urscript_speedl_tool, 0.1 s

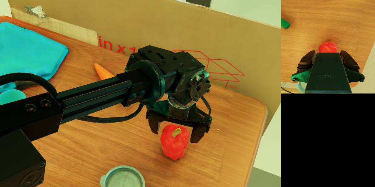R 56 517 277, 1 100 1, 96 0 -27, 56. Camera 588, 0 83 56, 100 0 0

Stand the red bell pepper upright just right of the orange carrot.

speedl(in_tool([0.002, -0.001, 0.027, 0.00, 0.00, 0.00]), a=5)
rq_move(0)
